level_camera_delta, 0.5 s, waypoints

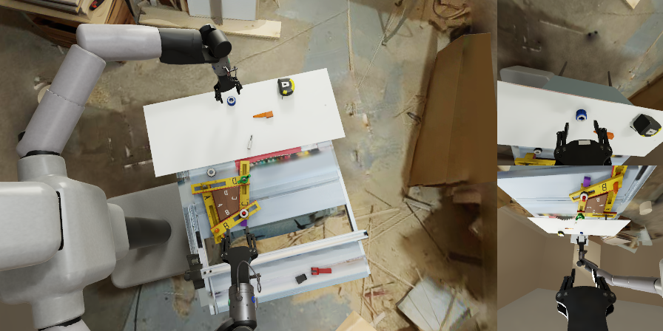R -28 829 -19, -8 49 87, -99 6 -12, 41. L -72 1084 471, 12 96 -23, 89 0 46, 64. Camera 1135, 0 98 19, 100 0 0

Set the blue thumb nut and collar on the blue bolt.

R500500500500500500500 L501503499500501500480
